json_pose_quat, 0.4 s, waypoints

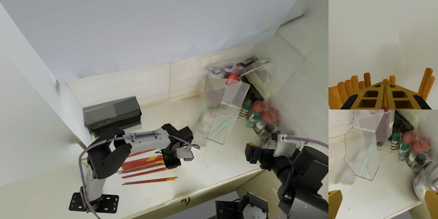R 175 -325 280, 84 0 -54, -1 -100 -1, 94. L 178 -11 19, -16 -10 -98, -94 -27 18, 0. Camera -98 12 875, 56 3 -83, 6 -100 0
{"right": {"position": [0.175, -0.325, 0.280], "rotation": [0.003, -0.878, 0.005, -0.479], "gripper": 0.094}, "left": {"position": [0.178, -0.011, 0.019], "rotation": [0.090, 0.797, -0.596, -0.034], "gripper": 0.000}}

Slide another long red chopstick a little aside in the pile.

{"left": {"position": [0.157, -0.012, 0.017], "rotation": [0.126, 0.793, -0.592, -0.067]}}
